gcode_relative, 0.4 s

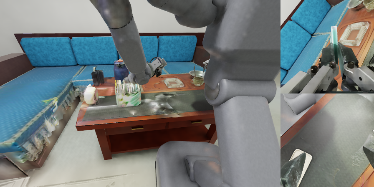R 346 -95 229, -36 31 -88, 51 86 9, 88. L 249 295 306, 89 -41 -19, -42 -57 -70, 8. Camera -485 389 550, 85 5 -53, 6 -100 0

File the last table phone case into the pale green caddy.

T1 G91 G1 X-2.9 Y-60.9 Z-49.5 A-3.9 B-1.4 C-13.3 S87.9
T2 G91 G1 X-3.9 Y77.8 Z28.1 A-10.7 B13.3 C17.3 S0.0
